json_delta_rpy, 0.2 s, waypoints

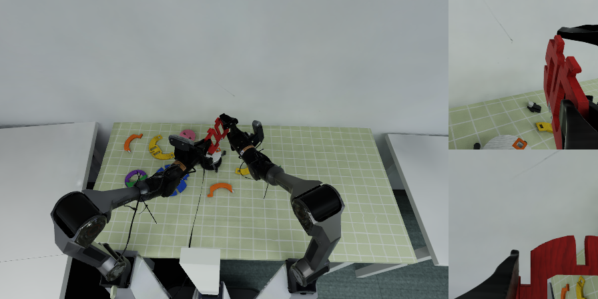R 458 -41 217, 86 50 -15, -2 -25 -97, 98. L 379 29 225, 83 -54 -14, -50 -83 24, 8. Camera -128 -32 944, 55 0 -83, 3 -100 2

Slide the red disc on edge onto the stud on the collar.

{"right": {"position": {"x": -21.2, "y": -12.5, "z": -0.4}, "rotation": {"roll": -0.7, "pitch": 0.2, "yaw": -0.1}, "grip": 0.98}, "left": {"position": {"x": -0.1, "y": 0.1, "z": -0.3}, "rotation": {"roll": 0.0, "pitch": 0.1, "yaw": 0.0}, "grip": 0.00}}
